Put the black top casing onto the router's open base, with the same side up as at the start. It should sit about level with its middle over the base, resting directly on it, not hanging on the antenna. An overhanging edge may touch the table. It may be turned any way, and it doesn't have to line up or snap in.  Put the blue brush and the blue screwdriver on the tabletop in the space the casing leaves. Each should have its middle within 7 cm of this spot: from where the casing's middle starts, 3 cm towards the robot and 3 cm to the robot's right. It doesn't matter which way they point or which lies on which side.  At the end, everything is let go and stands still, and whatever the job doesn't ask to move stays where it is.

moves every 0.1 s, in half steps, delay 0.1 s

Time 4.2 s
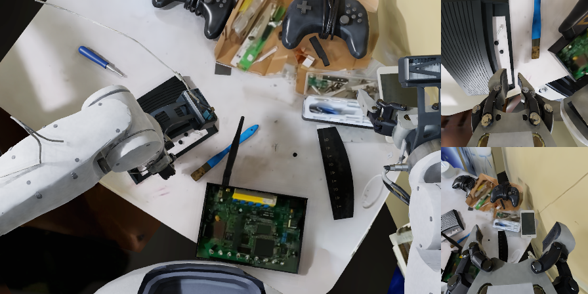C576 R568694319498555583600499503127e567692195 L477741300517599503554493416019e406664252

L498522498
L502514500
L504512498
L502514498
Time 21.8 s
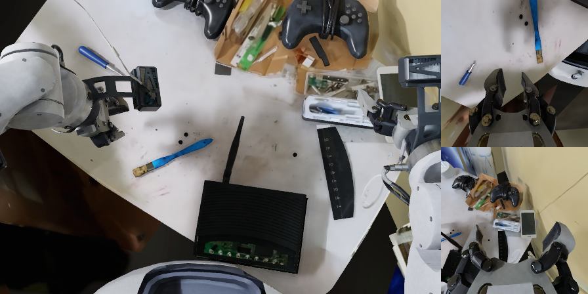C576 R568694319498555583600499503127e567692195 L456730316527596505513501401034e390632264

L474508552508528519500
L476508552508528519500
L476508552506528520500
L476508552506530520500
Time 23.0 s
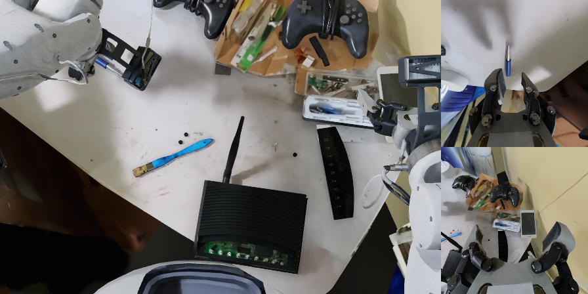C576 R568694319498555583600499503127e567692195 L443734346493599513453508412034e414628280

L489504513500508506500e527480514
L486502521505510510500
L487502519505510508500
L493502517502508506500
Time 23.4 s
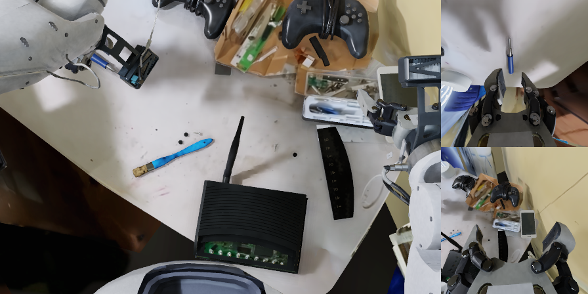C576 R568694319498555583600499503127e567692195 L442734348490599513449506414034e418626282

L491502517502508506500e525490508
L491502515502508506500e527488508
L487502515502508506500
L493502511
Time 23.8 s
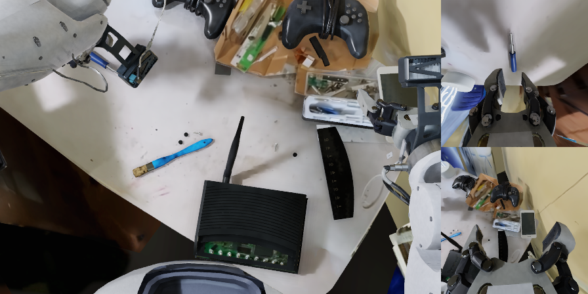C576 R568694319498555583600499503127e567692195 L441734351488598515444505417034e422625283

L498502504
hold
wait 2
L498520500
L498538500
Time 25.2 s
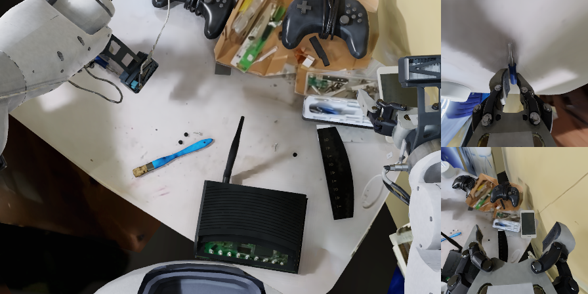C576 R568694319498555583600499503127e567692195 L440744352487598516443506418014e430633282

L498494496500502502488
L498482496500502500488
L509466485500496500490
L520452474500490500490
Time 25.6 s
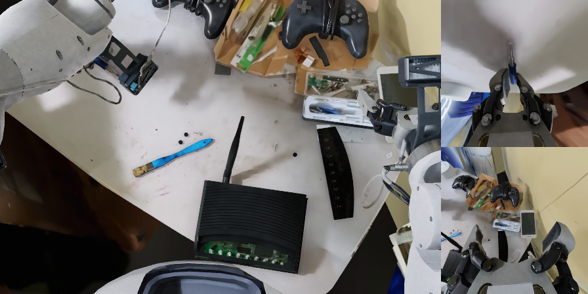C576 R568694319498555583600499503127e567692195 L439742351486598517444506417014e427629283

L539450457498488498490
L542452452500486498490
L528472468500492498490e492462503
L515490489e504478504
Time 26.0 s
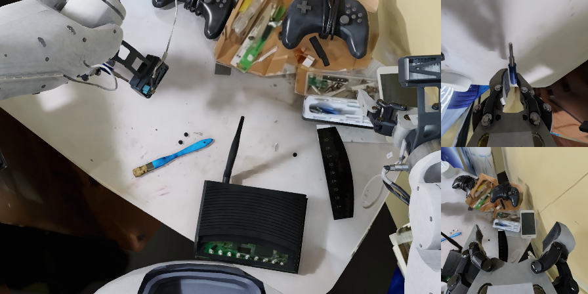C576 R568694319498555583600499503127e567692195 L446734343486598515452506413014e422622283

L496498502
hold
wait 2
L513500483500484500490
L525502466500470500490
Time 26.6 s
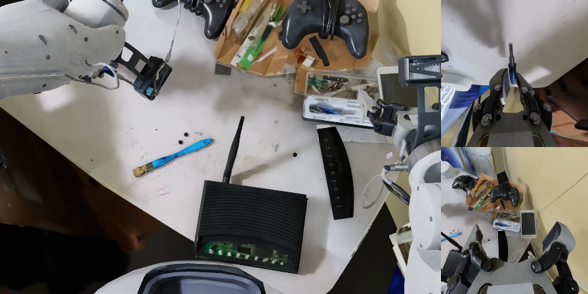C576 R568694319498555583600499503127e567692195 L446733342484598515453506412014e423620284

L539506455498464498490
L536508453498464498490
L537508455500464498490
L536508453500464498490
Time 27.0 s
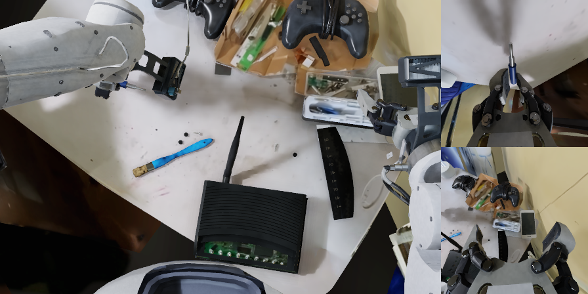C576 R568694319498555583600499503127e567692195 L452734334481598510481506402014e424621284

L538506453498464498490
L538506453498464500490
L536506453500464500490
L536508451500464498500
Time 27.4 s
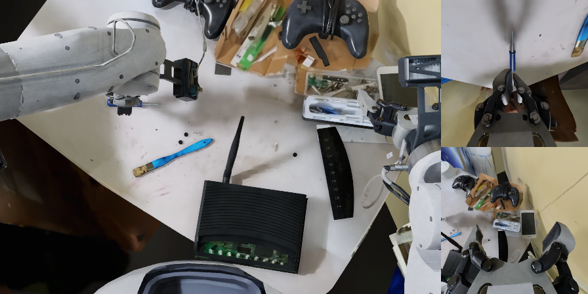C576 R568694319498555583600499503127e567692195 L458735325479598505509507401000e425624284

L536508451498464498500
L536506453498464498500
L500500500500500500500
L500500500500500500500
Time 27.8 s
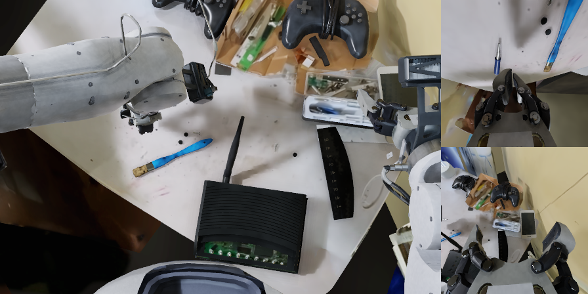C576 R568694319498555583600499503127e567692195 L463736318479598501525506403000e426626284

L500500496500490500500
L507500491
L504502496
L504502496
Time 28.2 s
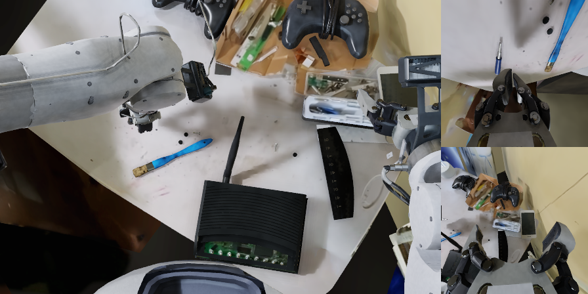C576 R568694319498555583600499503127e567692195 L463736318479598500529507404000e425625283

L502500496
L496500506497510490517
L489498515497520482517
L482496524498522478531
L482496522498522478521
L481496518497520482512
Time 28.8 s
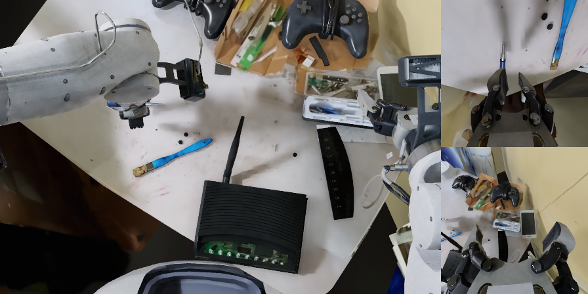C576 R568694319498555583600499503127e567692195 L461736322494600501515502401031e419624282

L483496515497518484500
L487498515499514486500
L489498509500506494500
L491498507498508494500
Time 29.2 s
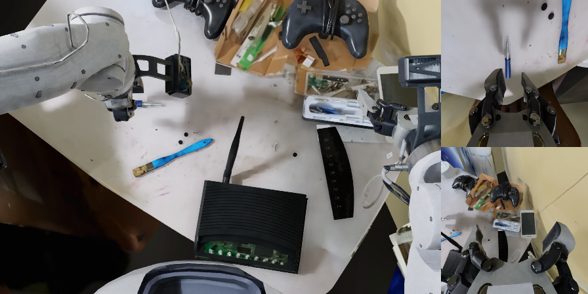C576 R568694319498555583600499503127e567692195 L459735325503600500506500400033e414623281

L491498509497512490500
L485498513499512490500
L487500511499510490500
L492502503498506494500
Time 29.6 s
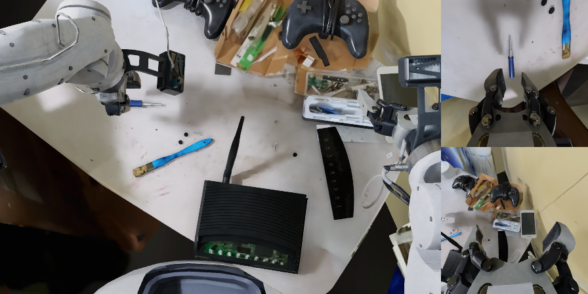C576 R568694319498555583600499503127e567692195 L458735327511599499497499400033e413623280

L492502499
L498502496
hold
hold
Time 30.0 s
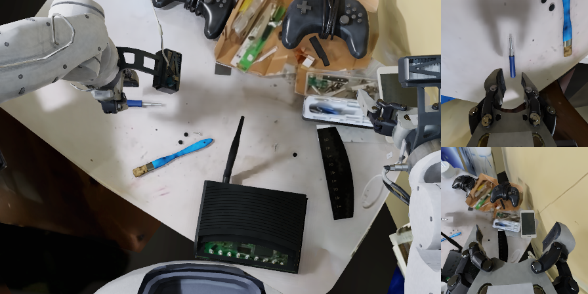C576 R568694319498555583600499503127e567692195 L458735327512599498497499400033e412623280

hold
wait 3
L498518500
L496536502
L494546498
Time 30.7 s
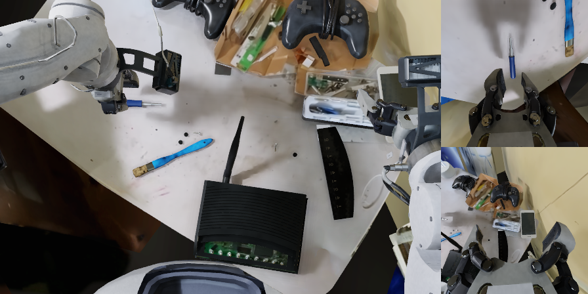C576 R568694319498555583600499503127e567692195 L457738327512599498496498400033e413625280

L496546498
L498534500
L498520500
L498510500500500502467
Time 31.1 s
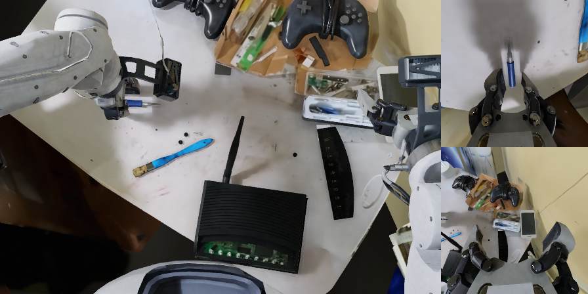C576 R568694319498555583600499503127e567692195 L457745327512599498496498400033e416629280

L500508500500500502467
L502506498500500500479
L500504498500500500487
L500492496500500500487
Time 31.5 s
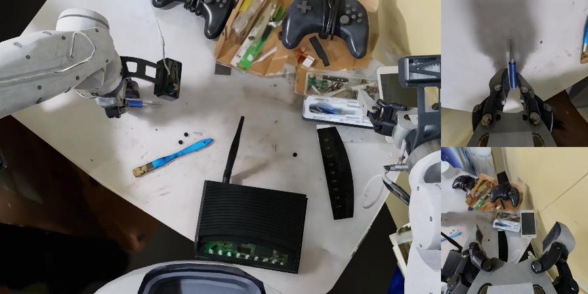C576 R568694319498555583600499503127e567692195 L457745328511599498496498400014e416629280

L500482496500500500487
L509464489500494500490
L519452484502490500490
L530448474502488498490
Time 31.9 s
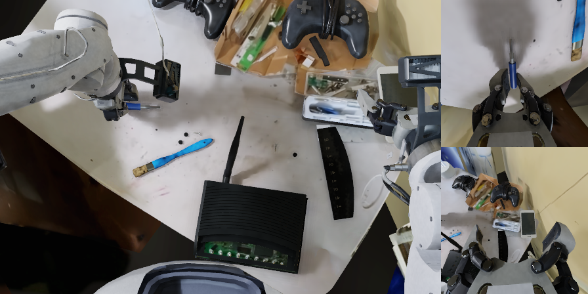C576 R568694319498555583600499503127e567692195 L457740324510599497499497400014e414626280

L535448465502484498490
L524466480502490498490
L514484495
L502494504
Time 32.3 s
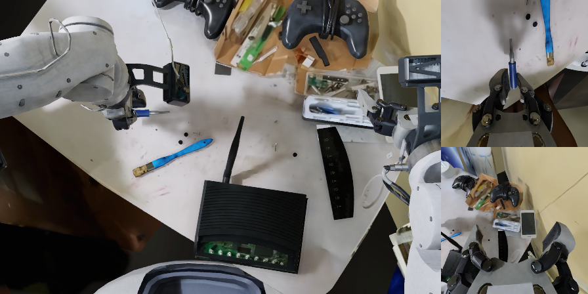C576 R568694319498555583600499503127e567692195 L461734319511599498506497400014e410622279

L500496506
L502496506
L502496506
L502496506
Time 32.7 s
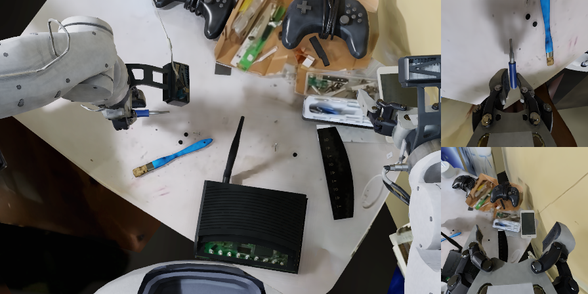C576 R568694319498555583600499503127e567692195 L461734320511599498506498400014e410622279

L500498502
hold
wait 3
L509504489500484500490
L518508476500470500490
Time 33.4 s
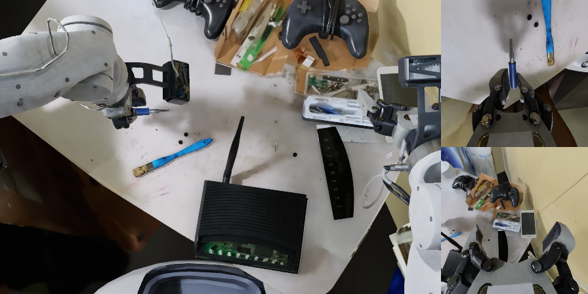C576 R568694319498555583600499503127e567692195 L462734320511599500511499401014e409622279

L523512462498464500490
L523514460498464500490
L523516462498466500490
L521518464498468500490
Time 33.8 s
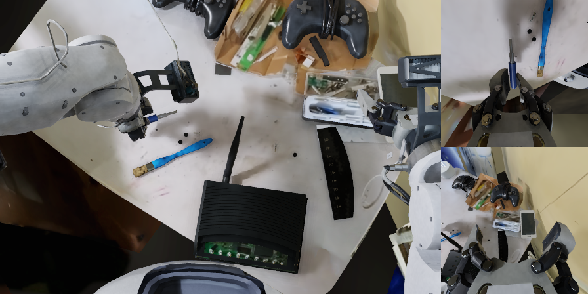C576 R568694319498555583600499503127e567692195 L466736314511599504537499407014e409624279

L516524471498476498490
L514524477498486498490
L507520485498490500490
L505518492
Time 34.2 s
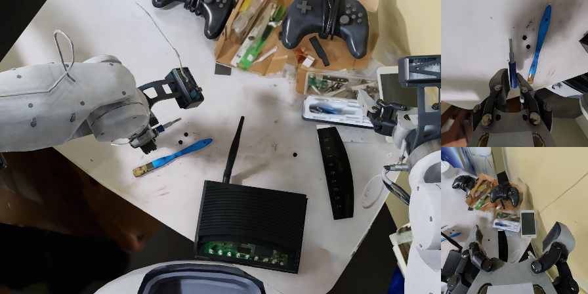C576 R568694319498555583600499503127e567692195 L469740310510599504549499413014e409628278

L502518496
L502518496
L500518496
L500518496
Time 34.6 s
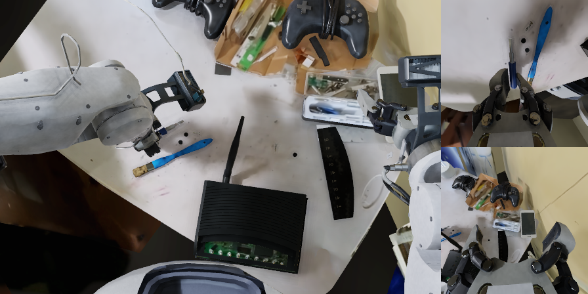C576 R568694319498555583600499503127e567692195 L469742310511599505550499413014e411629278

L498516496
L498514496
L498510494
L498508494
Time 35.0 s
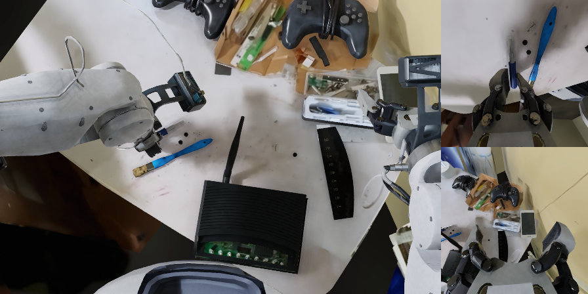C576 R568694319498555583600499503127e567692195 L469744310511599505550499413014e411630278

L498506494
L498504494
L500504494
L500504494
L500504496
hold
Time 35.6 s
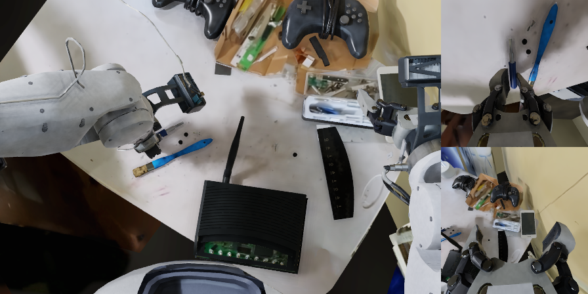C576 R568694319498555583600499503127e567692195 L469745310510599504550499413014e411631278

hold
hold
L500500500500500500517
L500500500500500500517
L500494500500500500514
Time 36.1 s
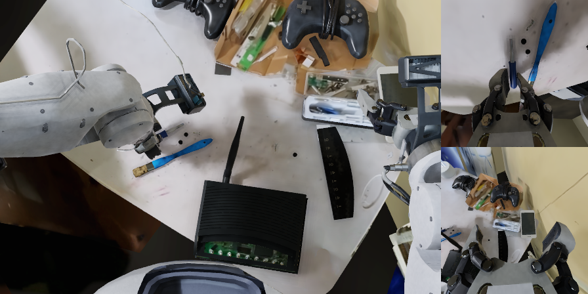C576 R568694319498555583600499503127e567692195 L469745309510599504550498413026e411630278

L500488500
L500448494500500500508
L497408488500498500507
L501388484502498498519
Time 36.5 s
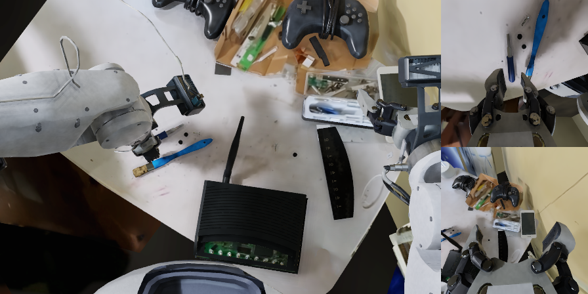C576 R568694319498555583600499503127e567692195 L468736307510599503550498413035e408626277

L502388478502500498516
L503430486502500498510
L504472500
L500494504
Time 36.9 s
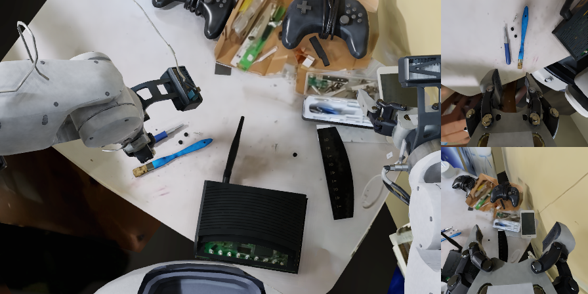C576 R568694319498555583600499503127e567692195 L469723304511599503549498413050e402618276

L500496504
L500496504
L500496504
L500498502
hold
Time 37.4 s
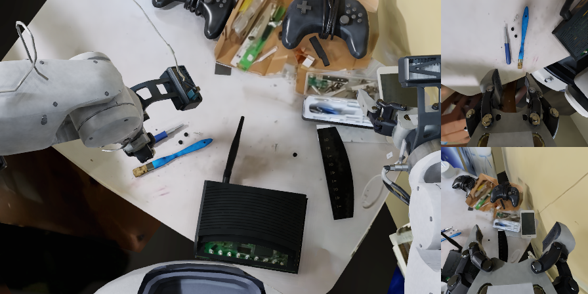C576 R568694319498555583600499503127e567692195 L468723304511599504550498413050e402618276

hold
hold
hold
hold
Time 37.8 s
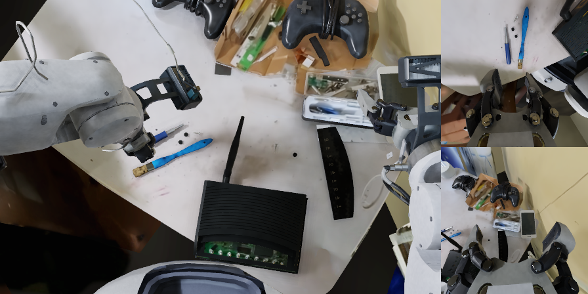C576 R568694319498555583600499503127e567692195 L469723304511599504550498413050e402618276

hold
hold
hold
hold
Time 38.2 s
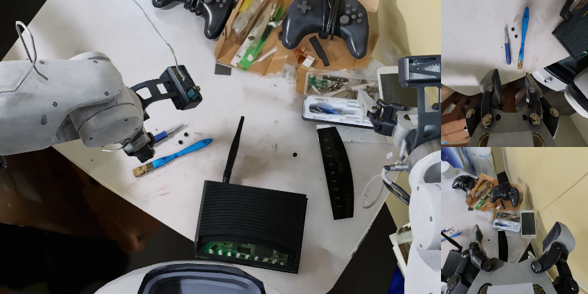C576 R568694319498555583600499503127e567692195 L469723304511599504550498413050e402618276

hold
hold
hold
hold
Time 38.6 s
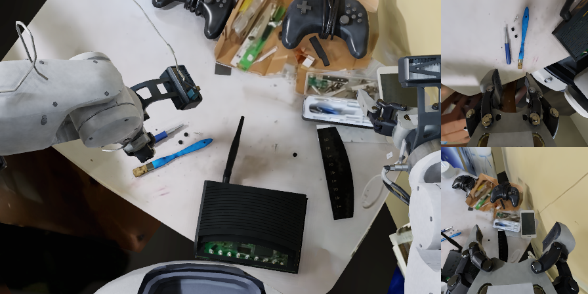C576 R568694319498555583600499503127e567692195 L469723304511599504550498413050e402618276

done
